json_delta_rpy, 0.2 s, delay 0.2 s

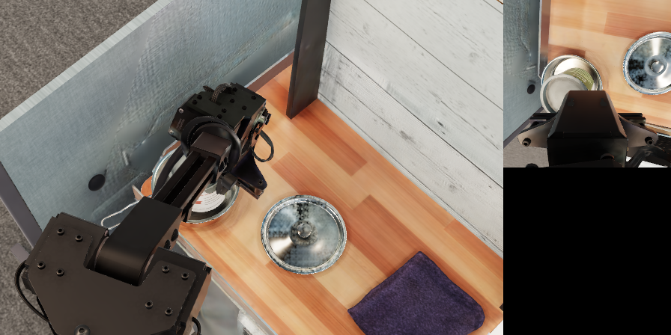R 239 168 86, -5 16 -99, 21 -96 -16, 8. Camera 17 -147 852, 30 35 -89, 76 -65 0

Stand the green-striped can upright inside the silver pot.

{"arm": {"position": {"x": -1.5, "y": 0.1, "z": -5.8}, "rotation": {"roll": 0.0, "pitch": -0.1, "yaw": -0.2}, "grip": 0.06}}
